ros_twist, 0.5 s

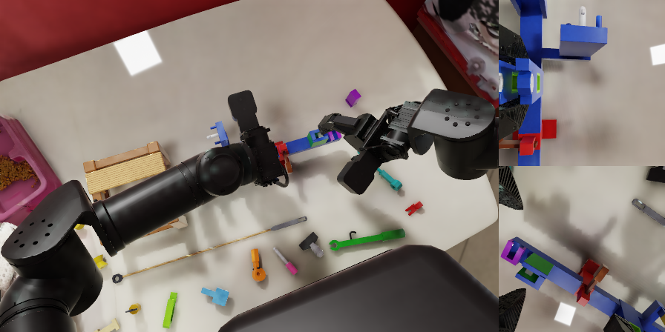R 341 -244 121, 25 18 -95, 78 54 31, 90. L 385 -50 89, 26 -1 -96, -3 -100 0, 36. Camera 168 29 942, 23 -8 -97, -33 -94 0

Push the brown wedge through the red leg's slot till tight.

right_twist: {linear: {x: 0.018, y: 0.089, z: -0.013}, angular: {x: 0.36, y: 0.23, z: -0.54}}
right_gripper: {position: 0.090}
left_twist: {linear: {x: 0.000, y: 0.000, z: 0.000}, angular: {x: 0.00, y: 0.00, z: 0.00}}
left_gripper: {position: 0.000}
